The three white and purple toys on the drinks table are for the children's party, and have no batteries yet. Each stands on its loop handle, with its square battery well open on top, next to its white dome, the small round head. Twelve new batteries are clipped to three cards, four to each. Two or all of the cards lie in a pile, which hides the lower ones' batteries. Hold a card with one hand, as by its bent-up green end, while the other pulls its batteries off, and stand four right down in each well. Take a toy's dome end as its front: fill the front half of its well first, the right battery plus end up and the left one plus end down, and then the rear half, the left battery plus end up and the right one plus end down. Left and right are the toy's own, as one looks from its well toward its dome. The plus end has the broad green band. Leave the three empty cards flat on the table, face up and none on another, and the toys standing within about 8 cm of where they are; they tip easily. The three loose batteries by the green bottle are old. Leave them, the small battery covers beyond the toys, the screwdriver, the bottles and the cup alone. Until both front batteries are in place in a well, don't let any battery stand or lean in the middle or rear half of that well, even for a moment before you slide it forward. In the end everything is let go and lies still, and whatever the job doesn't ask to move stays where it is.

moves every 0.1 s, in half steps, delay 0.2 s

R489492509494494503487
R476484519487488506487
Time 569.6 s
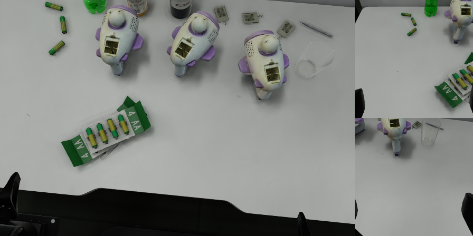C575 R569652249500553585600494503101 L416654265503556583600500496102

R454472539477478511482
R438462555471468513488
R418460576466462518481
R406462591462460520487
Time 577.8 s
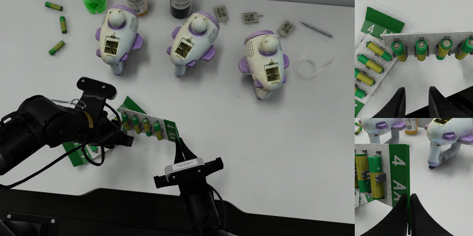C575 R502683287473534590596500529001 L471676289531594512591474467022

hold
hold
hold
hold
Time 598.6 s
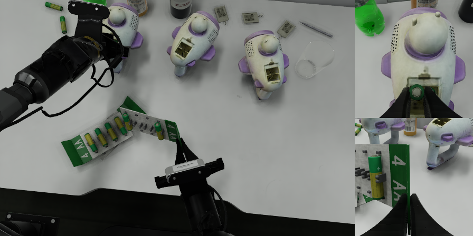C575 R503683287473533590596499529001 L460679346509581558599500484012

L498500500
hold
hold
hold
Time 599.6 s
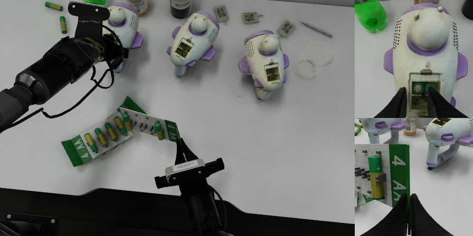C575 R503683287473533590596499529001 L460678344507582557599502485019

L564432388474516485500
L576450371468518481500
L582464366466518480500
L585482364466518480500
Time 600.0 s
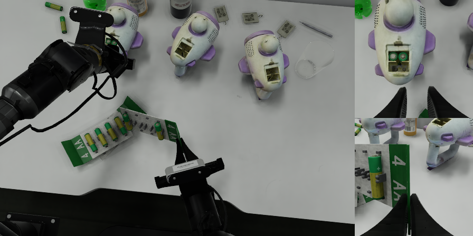C575 R503683287473533590596499529001 L467669330514587547598496480019

L585494364466520480500
L577512375468518481500
L568526384470518483500
L551532414479512488500
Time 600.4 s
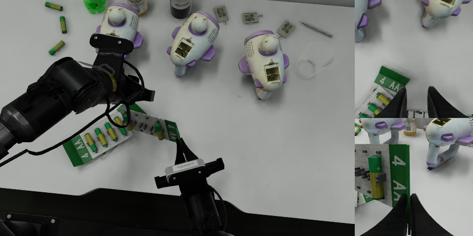C575 R503683287473533590596499529001 L480667309526592528595482473019

L537534437485508490500
L525518469495504492500
L517506488499502492500
L512500497
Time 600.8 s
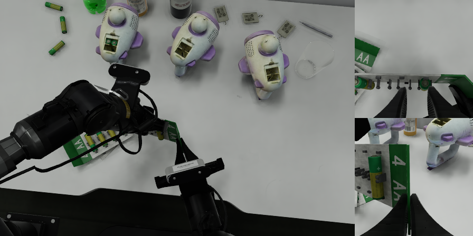C575 R503683287473533590596499529001 L487672295531594515592474471019

L510498499
L508498499
L508496499
L506498499
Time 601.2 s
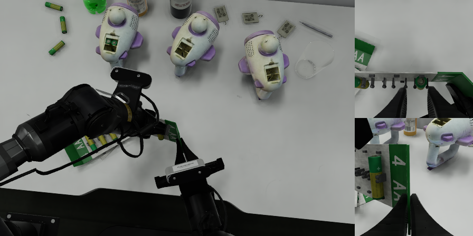C575 R503683287473533590596499529001 L488673294532593514592473471019

L504498500
hold
hold
hold
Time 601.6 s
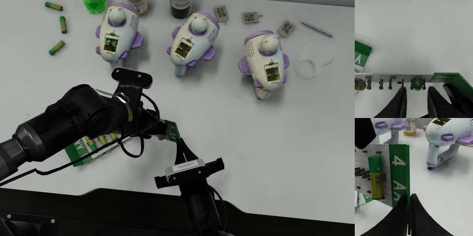C575 R503683287473533590596499529001 L488673294534593514591471470019

L504512502
L508524503
L512534501
L512540497
L509536495
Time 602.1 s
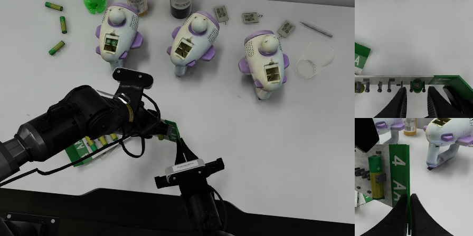C575 R503683287473533590596499529001 L489675294535593515591471470019

L507530493
L506518495
L504510498
L502506500
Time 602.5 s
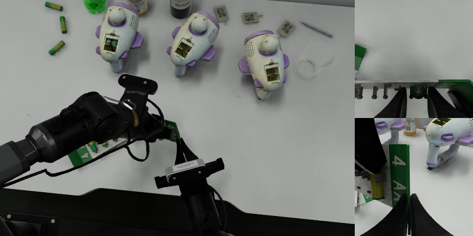C575 R503683287473533590596499529001 L490680293534593515591471469019

L500504500
L500504500
hold
hold
hold
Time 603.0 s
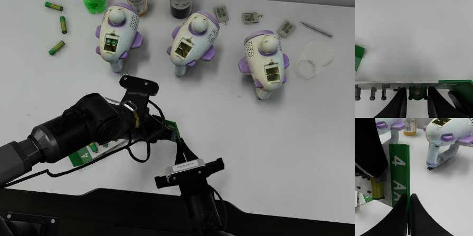C575 R503683287473533590596499529001 L491680293534593515591471469019

L500500500500500502480
L500500500500500502480
L498500500500500502488
L498500500500500502488
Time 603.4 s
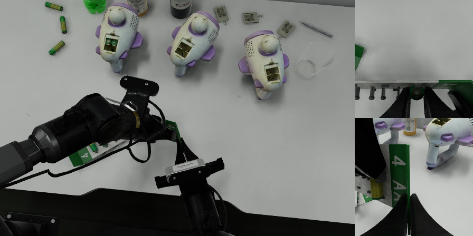C575 R503683287473534590596499529001 L491681293534593514591471470013

L498500500500502502488
L495498494
L493496491
L490494483
L487492477
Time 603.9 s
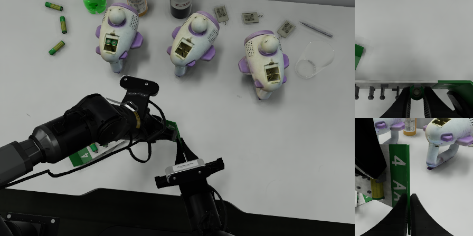C575 R503683287473534590596499529001 L491681293534593514591471470012

L479472474
L473452475
L460424506513494507490
L452406540525486511490
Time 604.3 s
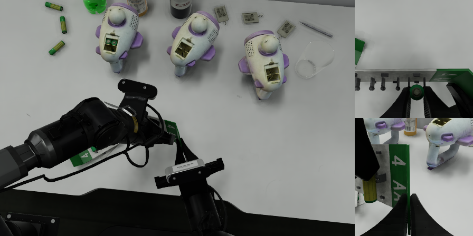C575 R503683287473533590596499529001 L489679290533593514591472470012

L443408585538480514490
L436420614542480517490
L430446633542480517490
L425466641540480516490
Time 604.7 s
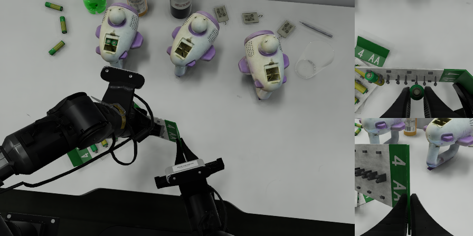C575 R503683287473533590596499529001 L482667297526593527594482472012

L425492643536482516490
L432506644534486512490
L438514634529488509490
L445518621525492507490
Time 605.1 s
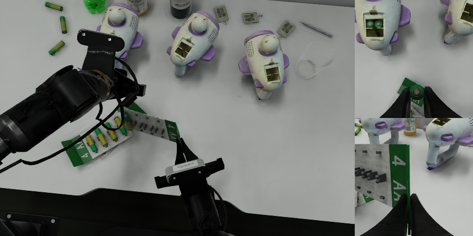C575 R503683287473533590596499529001 L470663318512588547598497480012

L458518593519496504490
L468516574512498501490
L483504546510500497490
L495494527508502497490
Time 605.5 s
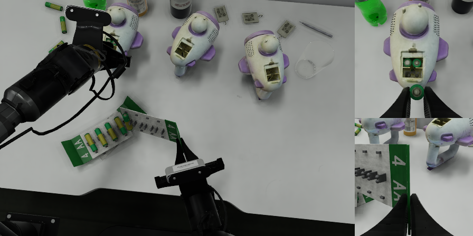C575 R503683287473533590596499529001 L461669336505583556599504486012

L500488514506502497490
L501488510
L501488508
L503488508
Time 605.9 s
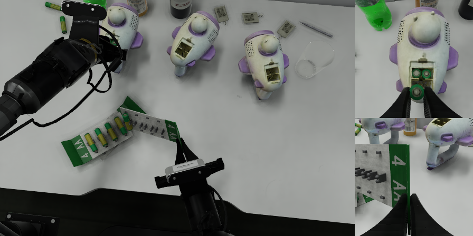C575 R503683287473533590596499529001 L459671339505582557599504487012

L503490506
L501492506
L500494502
L500496502
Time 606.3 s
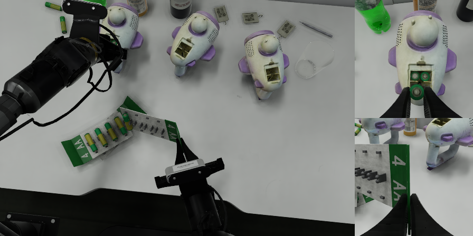C575 R503683287473533590596499529001 L460670340505581558599504486012

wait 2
L496502504500500500504
L493504511
L495510511
L499516506
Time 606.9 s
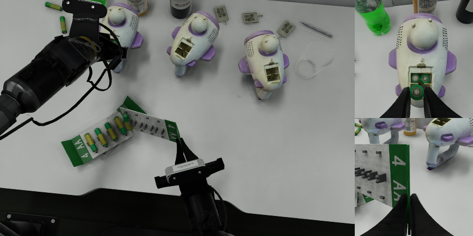C575 R503683287473533590596499529001 L460669341506581558599504485012

L502522502
L502522500
L498526498
L496530496
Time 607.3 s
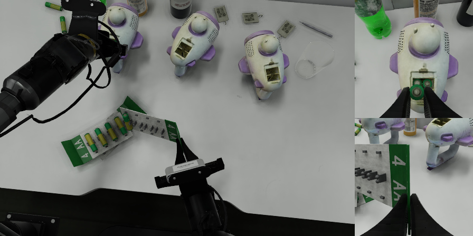C575 R503683287473533590596499529001 L460670342507580559599503485013

L495532494
L495532494
L495528492
L495526492
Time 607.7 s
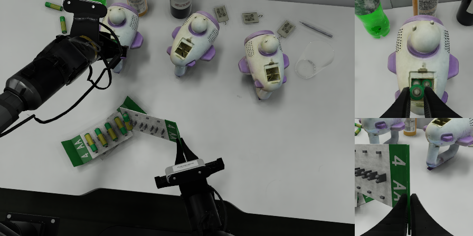C575 R503683287473533590596499529001 L460672342507580559599503485013

L495522491
L497522490
L497526490
L497530492
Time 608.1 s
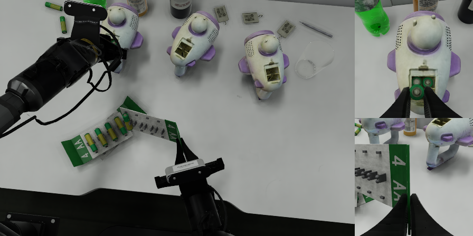C575 R503683287473533590596499529001 L459674342507580559599503485013

L498536496
L498542496
L495536494
L497526494
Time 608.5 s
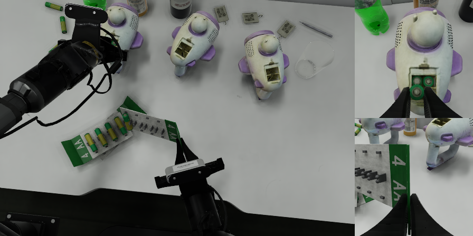C575 R503683287473533590596499529001 L459676342507580560599503485013

L497518494
L495516494
L495514494
L495514494
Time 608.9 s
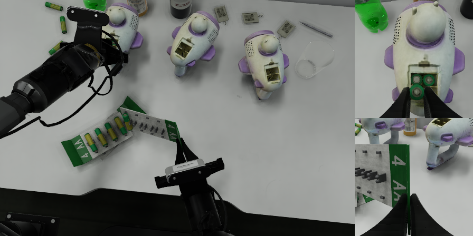C575 R503683287473533590596499529001 L459678342507580559599503485013

L497514494
L498510496
L498506496
L498504496
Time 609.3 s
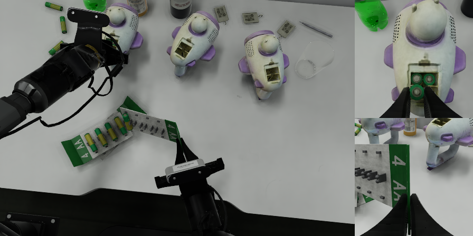C575 R503683287473533590596499529001 L459679342506580559599503485013

hold
hold
hold
hold
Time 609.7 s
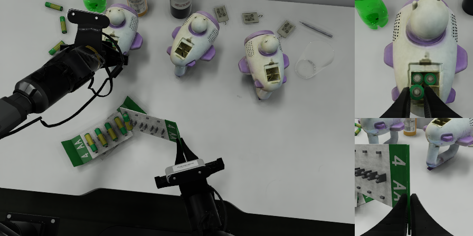C575 R503683287473533590596499529001 L459680341506581559599503485013

L500500500500500500514
L500500500500500500507
hold
hold
hold
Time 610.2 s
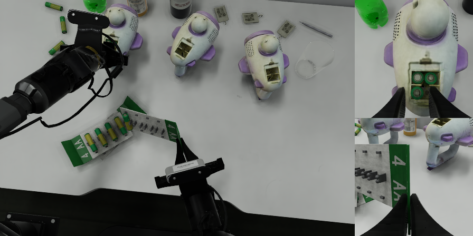C575 R503683287473533590596499529001 L459680341506581558599504485021

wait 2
R500502498499504506499 L501482494504502498500
R500506496496506515499 L505464487508502497500
R502508496491512525499 L515444470509500487500
R504512496487518532499 L526428459509496477500
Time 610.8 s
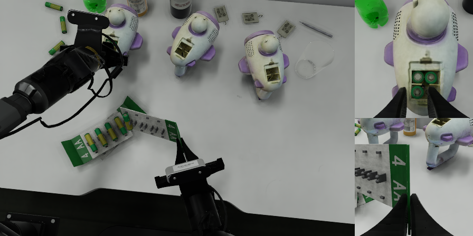C575 R503683287473533590596501528001 L459680341506581559599503485020

R503514494484522538499 L536432448502486462500
R501516492483524544499 L542442443494476450500
R497514492481524548499 L544454443488470443500
R495514492481524548499 L544462443483468441500
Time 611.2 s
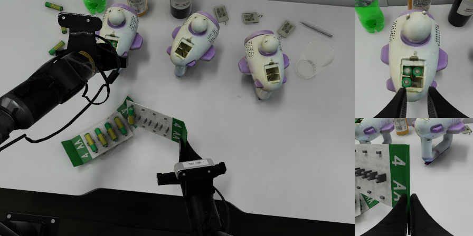C575 R505684287477535591597519517001 L462670335513577562599492489020

R493514493481524548499 L542468445479468442500
R491514493481526548499 L544470447477468442500
R491512493483526548499 L545472449476468444500
R489512493483524548499 L545476451476468444500
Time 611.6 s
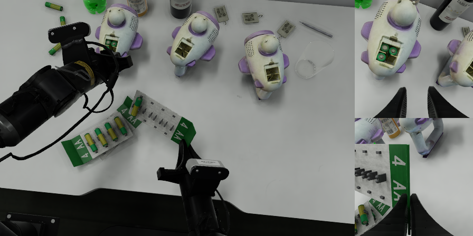C575 R505685287481537591589545500001 L468664327525576559592462509020

R487510493485524548499 L545478451472470447500
R485510494485524548499 L543480453470470447500
R481508494485524548499 L545480457470470447500
R481506494485524548499 L545480457468470447500
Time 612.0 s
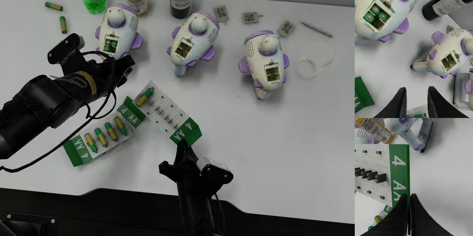C575 R505686286485539591572567484001 L475662319536576554574442532020

R479504494485524548499 L546482459466468449500
R479504496487524548499 L546482461464468452500
R475502497487524550499 L544484465463468454500
R473500497487524550499 L543486467461468454500
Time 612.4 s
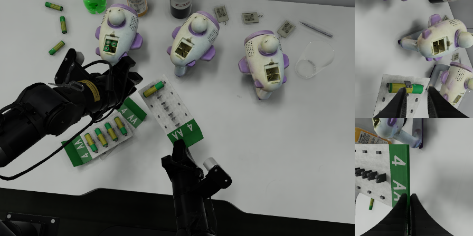C575 R503685287488541591548582470001 L481660312546575547550434556020

R473500497487522550499 L543490469461468456500
R473498497487522548499 L543494471459468458500
R473498497489520544499 L540498477460468462500
R474498499491518541499 L536502484462470466500
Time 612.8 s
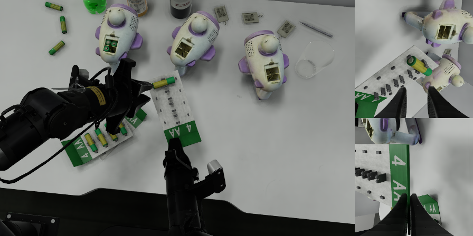C575 R500684287490542590519590460001 L487660307555573541523440577020

R475498497492514533499 L529506493469476473500
R477500494493510527499 L524508497476480481500
R481504494494504515499 L516504500485488488500
R485506494495500509499 L510500501493494493500
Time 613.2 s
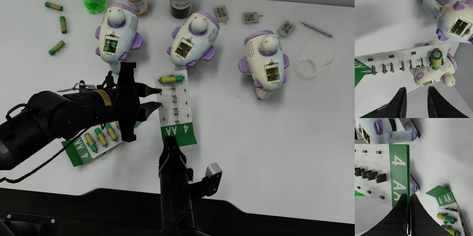C575 R498682288491543590494590456001 L492660304560571536500454589020

R487508493 L508498501
R487506493 L506496503
R489506495 L506496503
R489506495 L506498503
